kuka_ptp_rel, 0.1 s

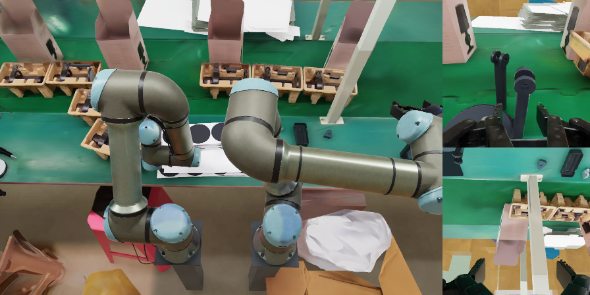R joints -9 -109 107 -73 -33 -108, 305 -535 430, 85 2 -53, -2 100 0, 87. L joints 86 -53 138 -233 -88 180, 572 273 70, 84 -3 -54, -4 -100 0, 46. Camera -337 -1 1218, 52 2 -85, 2 -100 -1

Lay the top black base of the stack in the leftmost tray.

R: GRIP(87.6)
L: GRIP(5.9)
